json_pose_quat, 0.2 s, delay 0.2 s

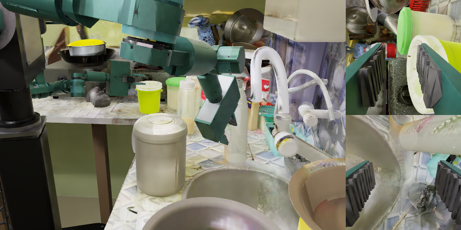R 568 -288 164, 45 44 -78, 59 50 63, 56. L 407 323 181, 93 33 -18, -14 -15 -98, 28. Camera 233 -1014 503, 22 91 -35, 97 -23 0
{"right": {"position": [0.568, -0.288, 0.164], "rotation": [0.119, 0.389, 0.859, 0.310], "gripper": 0.056}, "left": {"position": [0.407, 0.323, 0.181], "rotation": [0.506, -0.648, 0.412, -0.393], "gripper": 0.028}}

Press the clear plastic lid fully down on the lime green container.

{"right": {"position": [0.568, -0.288, 0.165]}, "left": {"position": [0.439, 0.385, 0.182], "rotation": [0.501, -0.647, 0.453, -0.353], "gripper": 0.027}}
